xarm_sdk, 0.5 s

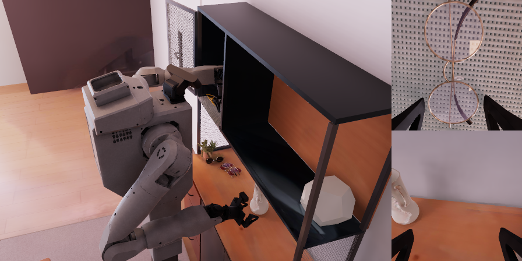R 366 -238 303, 93 2 -36, 2 -100 0, 89. L 537 364 487, -1 -21 -98, -100 5 0, 63. Base. Head 17 57. Camera -329 -1143 1521, 34 75 -56, 91 -41 0
right.set_servo_cartesian([365.6, -237.7, 303.0, -179.8, -68.7, 0.8])
right.set_gripper_position(843)
left.set_servo_cartesian([537.0, 363.9, 486.9, -179.9, -12.2, -93.2])
left.set_gripper_position(592)
base.move(0.0, 0.0, 0.0)
head.move(17.4, 57.5)

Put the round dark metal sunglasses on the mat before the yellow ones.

right.set_gripper_position(841)
left.set_servo_cartesian([535.0, 366.0, 498.4, -180.8, -12.1, -93.2])
left.set_gripper_position(610)
